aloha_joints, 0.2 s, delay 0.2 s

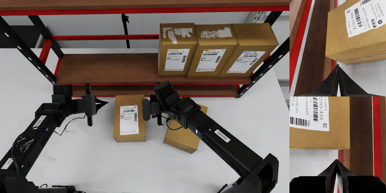R joints 37 99 84 -34 -1 -62, 378 -20 114, 47 42 -77, 85 3 53, 0. L joints 2 89 62 -28 44 88, 373 181 115, 39 -70 -60, -85 -2 -53, 0. Camera 66 -15 795, 45 3 -89, 1 -100 -3
[0.027, 1.562, 1.085, -0.490, 0.771, 1.533, 0.00, 0.650, 1.723, 1.461, -0.598, -0.018, -1.090, 0.00]

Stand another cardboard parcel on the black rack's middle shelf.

[0.019, 1.561, 1.040, -0.421, 0.770, 1.526, 0.00, 0.653, 1.716, 1.421, -0.549, -0.016, -1.093, 0.00]
